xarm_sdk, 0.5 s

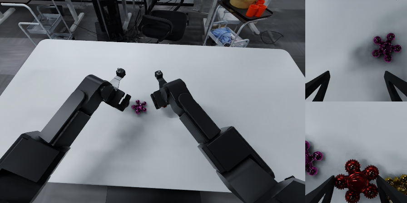R 538 -31 45, 32 14 -94, 42 -91 1, 70. L 518 163 76, 29 -16 -94, -49 -87 0, 92. Base. Camera 220 22 576, 50 -1 -86, 0 -100 1
right.set_servo_cartesian([538.3, -31.4, 44.9, 179.2, -20.3, 25.2])
right.set_gripper_position(593)
left.set_servo_cartesian([518.2, 163.2, 76.3, -179.9, -19.7, -29.3])
left.set_gripper_position(779)
base.move(0.0, 0.0, 0.0)

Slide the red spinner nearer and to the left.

right.set_servo_cartesian([480.3, -17.2, 48.5, 178.7, -20.7, 33.1])
right.set_gripper_position(545)
left.set_servo_cartesian([518.1, 163.4, 76.1, -179.9, -19.7, -29.3])
left.set_gripper_position(782)
